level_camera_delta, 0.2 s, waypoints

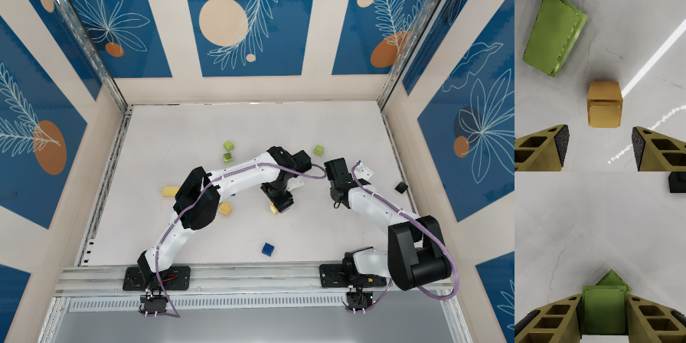R 321 869 451, 45 77 46, 72 0 -70, 31. L 60 873 409, -1 100 0, 57 0 -82, 53. Camera 939, 0 86 52, 100 0 0

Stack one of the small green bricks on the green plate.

R503516502501501500495 L508524501500501498501
